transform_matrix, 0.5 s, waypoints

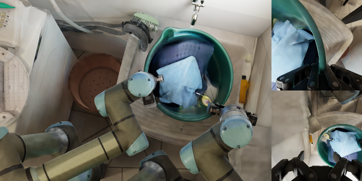R 328 -260 713, 37 -11 -92, 3 99 -11, 88. L 398 24 494, 26 -5 -96, -46 87 -17, 7. Camera 78 -9 1895, 19 5 -98, 25 -97 0
right matrix: -0.930 0.027 0.367 0.328 -0.015 0.994 -0.111 -0.260 -0.368 -0.109 -0.924 0.713; gripper: 0.088
left matrix: -0.847 -0.462 0.263 0.398 -0.489 0.871 -0.045 0.024 -0.208 -0.167 -0.964 0.494; gripper: 0.007

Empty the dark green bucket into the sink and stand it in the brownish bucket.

right matrix: -0.939 0.034 0.342 0.312 -0.017 0.989 -0.144 -0.258 -0.343 -0.141 -0.929 0.737
left matrix: -0.879 -0.418 0.230 0.400 -0.428 0.904 0.009 0.033 -0.212 -0.091 -0.973 0.526; gripper: 0.000
